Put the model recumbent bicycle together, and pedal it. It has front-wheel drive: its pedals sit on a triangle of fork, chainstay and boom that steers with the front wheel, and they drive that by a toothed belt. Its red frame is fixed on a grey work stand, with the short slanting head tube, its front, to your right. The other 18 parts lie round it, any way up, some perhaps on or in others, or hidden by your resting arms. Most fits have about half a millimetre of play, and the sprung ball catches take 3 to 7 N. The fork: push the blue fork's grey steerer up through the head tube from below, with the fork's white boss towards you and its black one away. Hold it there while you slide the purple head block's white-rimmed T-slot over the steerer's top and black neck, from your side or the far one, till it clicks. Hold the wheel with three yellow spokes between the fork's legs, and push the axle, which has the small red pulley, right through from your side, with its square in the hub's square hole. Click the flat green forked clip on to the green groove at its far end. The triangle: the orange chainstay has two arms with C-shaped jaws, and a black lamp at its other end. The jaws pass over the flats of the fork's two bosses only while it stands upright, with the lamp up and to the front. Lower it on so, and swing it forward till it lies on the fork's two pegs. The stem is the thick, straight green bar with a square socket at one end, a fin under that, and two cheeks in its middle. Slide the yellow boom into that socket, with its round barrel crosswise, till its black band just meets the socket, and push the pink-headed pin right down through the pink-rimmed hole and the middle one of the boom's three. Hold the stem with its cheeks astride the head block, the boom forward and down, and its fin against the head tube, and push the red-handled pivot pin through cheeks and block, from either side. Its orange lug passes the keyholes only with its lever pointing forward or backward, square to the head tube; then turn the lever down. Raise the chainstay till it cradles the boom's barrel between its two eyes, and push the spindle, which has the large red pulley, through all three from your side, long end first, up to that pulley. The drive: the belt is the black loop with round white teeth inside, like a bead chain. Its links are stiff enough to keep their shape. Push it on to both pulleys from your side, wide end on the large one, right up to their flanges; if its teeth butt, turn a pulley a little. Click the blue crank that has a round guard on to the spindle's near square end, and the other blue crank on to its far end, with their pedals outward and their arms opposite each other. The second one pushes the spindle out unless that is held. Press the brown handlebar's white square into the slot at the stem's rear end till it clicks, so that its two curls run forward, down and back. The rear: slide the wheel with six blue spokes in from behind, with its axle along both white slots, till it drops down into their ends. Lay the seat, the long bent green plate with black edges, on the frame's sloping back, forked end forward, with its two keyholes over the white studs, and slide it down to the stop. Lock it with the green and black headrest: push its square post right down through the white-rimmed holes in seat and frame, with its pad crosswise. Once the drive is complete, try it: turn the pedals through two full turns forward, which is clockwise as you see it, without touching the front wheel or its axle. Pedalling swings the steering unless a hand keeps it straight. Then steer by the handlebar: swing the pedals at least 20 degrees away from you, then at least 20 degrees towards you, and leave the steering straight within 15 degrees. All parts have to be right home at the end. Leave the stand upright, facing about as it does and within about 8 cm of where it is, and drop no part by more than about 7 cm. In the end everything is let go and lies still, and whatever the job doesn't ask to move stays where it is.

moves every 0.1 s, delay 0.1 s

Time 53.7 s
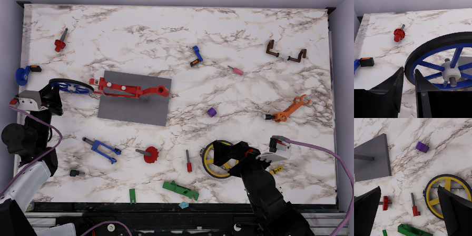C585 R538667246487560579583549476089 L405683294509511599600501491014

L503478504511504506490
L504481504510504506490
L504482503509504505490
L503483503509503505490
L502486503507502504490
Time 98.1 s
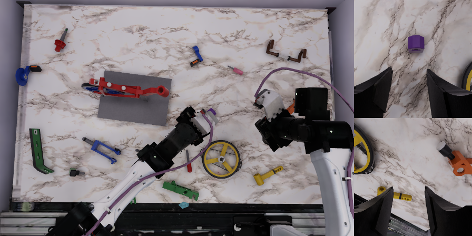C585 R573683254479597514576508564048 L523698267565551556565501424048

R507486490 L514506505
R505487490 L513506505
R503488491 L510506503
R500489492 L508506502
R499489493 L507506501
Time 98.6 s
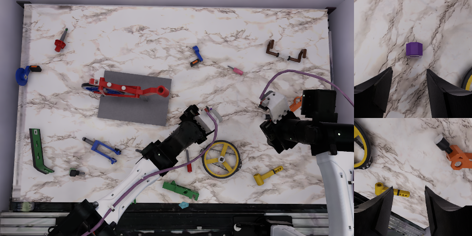C585 R576681252478597514576508565048 L525698268565552556565501424048

R499490493 L507506501
R499490494 L507506502
R499490495 L506505501
R499494497 L503503501
R500498498
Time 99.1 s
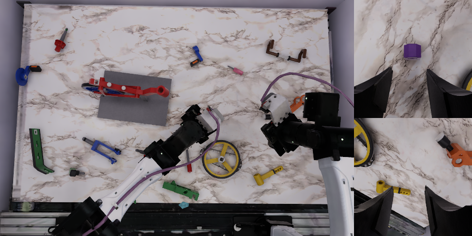C585 R575679251478596515575507566048 L526700268564553556565501424048

hold
hold
hold
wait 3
L502500501498500502500
L503500501495500504500
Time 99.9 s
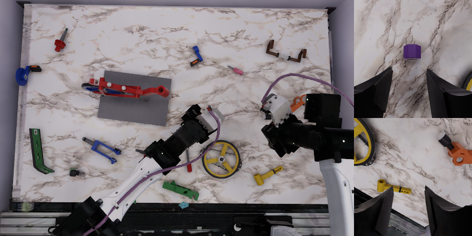C585 R575679250478596515575507566048 L527699269564553556565500424048

L504500502493500506500
L503504501492500509500
L500509498490501510500
L498513496490501512500
L496514495489501512500
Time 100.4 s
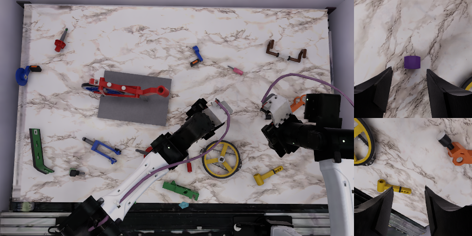C585 R575679250478596515575507566048 L530696271561558553565500424048

L496513495490501512500
L497512495490501512500
L496512494490501512500
L496512494490501512500
L495512494490501512500
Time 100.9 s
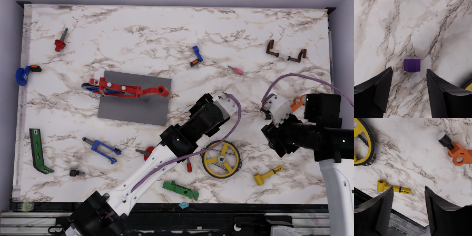C585 R575679250478596515575507566048 L531697273555569547565500424048

L495512493490501512500
L495511494490501512500
L497515495491501511500
L497518496493501509500
L497521495494501508500
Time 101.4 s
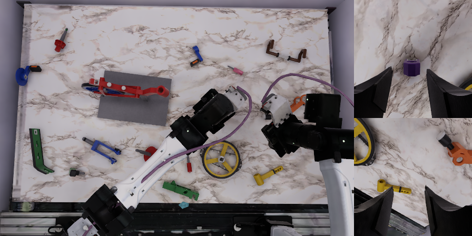C585 R575679250478596515575507566048 L533698274548577541565500424048

L497521495495501506500
L499516497497501505500
L501512499498501503500
L502510500
L502510501
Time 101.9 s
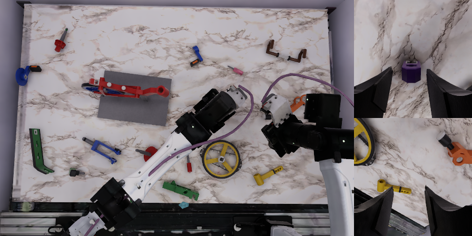C585 R575679250478596515575507566048 L534703274545581539565500424048

L501509499
L499508498
L498505497
L498503497
L498503497
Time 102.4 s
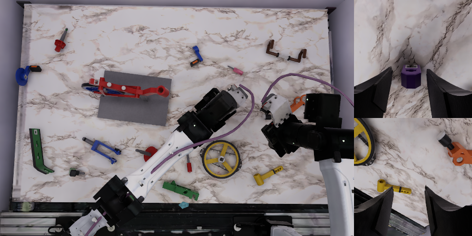C585 R575679250478596515575507566048 L534705275544581538565500424048

L498503497
L498503497
L499503498
L499503498
L499502499
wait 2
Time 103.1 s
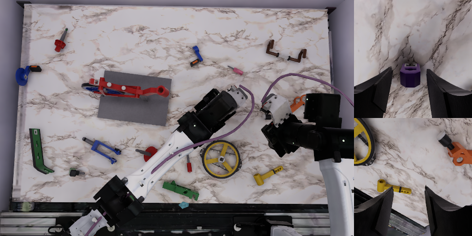C585 R575679250478596515575507566048 L534705274544582538565500424048

hold
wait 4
L500501500500500500460
L500501500500500500460
L500501500500500500463
L500500500500499500474
